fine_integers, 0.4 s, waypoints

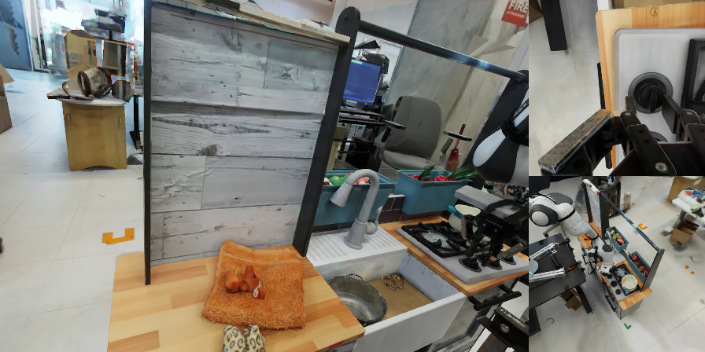R 541 -265 154, -3 -1 -100, 100 -3 -3, 34. Camera 270 496 497, 84 -40 -37, -36 -92 16
54109,-26527,15401,-22437,-21846,472,3439

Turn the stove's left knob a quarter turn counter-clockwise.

54726,-26390,15150,-22536,-21938,121,3423
